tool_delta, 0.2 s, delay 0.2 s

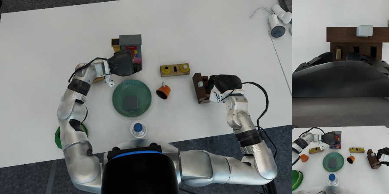R 267 631 209, -26 97 -4, -15 0 99, 20, tips -22 68 121, -22 102 122, -53 48 55. L -70 609 324, 11 88 45, 98 -2 -19, 21, tips 24 67 121, 28 104 118, 58 47 55. Camera 725, 0 96 29, 100 0 0

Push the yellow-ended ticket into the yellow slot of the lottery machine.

R500500500500500500497t500500500i500499500m500500500 L506492509501500501479i500500500
